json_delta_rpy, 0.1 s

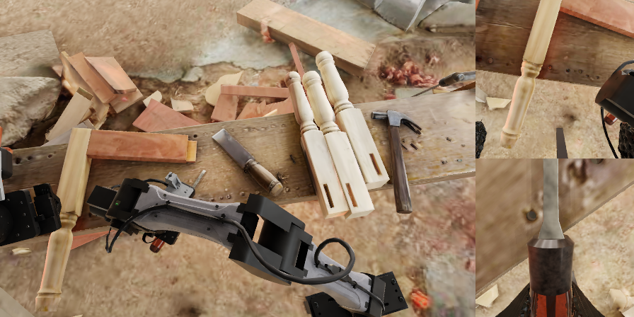R 273 112 23, 12 -14 -98, -69 -73 2, 22. L 272 293 297, 45 1 -89, 1 -100 0, 94. Camera 49 10 799, 41 -11 -91, -26 -97 0

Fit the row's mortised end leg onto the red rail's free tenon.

{"right": {"position": {"x": 4.8, "y": -17.8, "z": 12.4}, "rotation": {"roll": 0.2, "pitch": -0.4, "yaw": 1.7}, "grip": 0.00}, "left": {"position": {"x": -1.6, "y": -9.5, "z": -3.5}, "rotation": {"roll": -1.9, "pitch": -0.1, "yaw": 0.9}}}
